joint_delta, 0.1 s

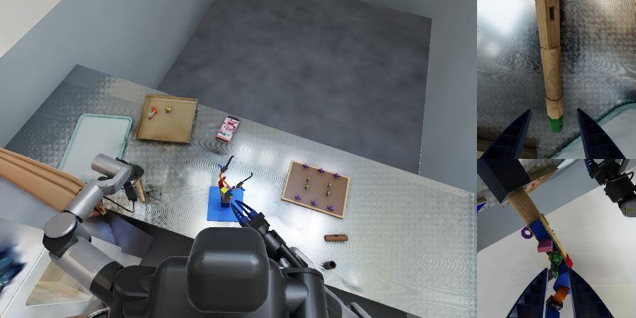R joints 17 -44 35 -129 -30 -11 107, 313 -41 196, 73 68 0, -59 63 51, 23. L joints -53 73 -58 -77 -106 -61 46, 470 430 55, 25 11 -96, -41 91 0, 54. Camera 30 -36 1193, 43 -1 -90, 1 -100 2

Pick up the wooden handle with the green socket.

R500500500500500500500499 L503476495535495515514487
